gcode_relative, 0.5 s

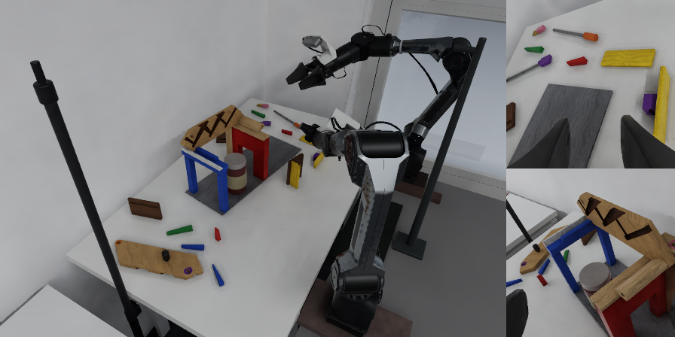R 337 -115 317, 58 74 -35, 69 -67 -28, 88. L 258 -109 158, 49 -73 -48, -84 -25 -48, 30. Camera -27 787 775, 38 -68 -63, -87 -49 0

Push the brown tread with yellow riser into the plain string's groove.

T1 G91 G1 X0.0 Y0.0 Z0.0 A0.0 B0.0 C0.0 S87.8
T2 G91 G1 X-9.7 Y0.9 Z-9.9 A6.0 B-3.4 C-5.6 S28.8
